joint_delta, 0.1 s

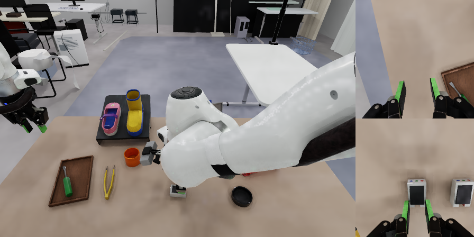R joints 96 8 -47 -129 8 134 -38, 348 -7 44, 0 0 -100, 100 -10 0, 30. L joints -32 -10 42 -129 7 128 9, 519 515 133, 9 0 -100, -1 -100 0, 47. Camera -19 15 599, 79 -1 -61, -1 -100 1

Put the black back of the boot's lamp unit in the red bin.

R498508501494509511492499 L500500500500500500500499
